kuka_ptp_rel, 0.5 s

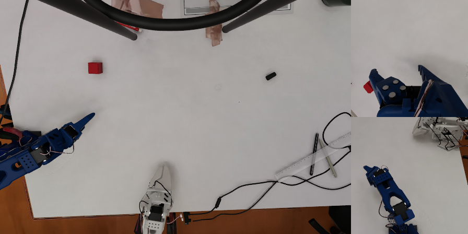R joints -25 -22 40 51 22, 185 89 62, 32 15 -93, -67 -66 -34, 68. Camera 448 295 758, 0 -26 -97, 100 -1 0

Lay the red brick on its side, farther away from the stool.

PTP_REL {A1 -20.84, A2 54.33, A3 -71.19, A4 18.20, A5 -61.29}
GRIP(58.1)
